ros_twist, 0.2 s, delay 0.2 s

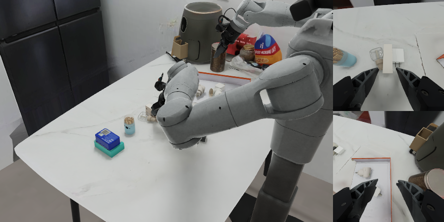R 483 -376 166, 47 17 -87, 34 -94 0, 52. L 516 45 50, 50 -7 -86, -13 -99 1, 45. Camera -123 860 817, 48 -65 -59, -80 -59 0

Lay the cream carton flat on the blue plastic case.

right_twist: {linear: {x: 0.000, y: 0.000, z: 0.000}, angular: {x: 0.00, y: 0.00, z: 0.00}}
right_gripper: {position: 0.053}
left_twist: {linear: {x: 0.001, y: 0.000, z: 0.005}, angular: {x: -0.01, y: 0.00, z: -0.01}}
left_gripper: {position: 0.006}
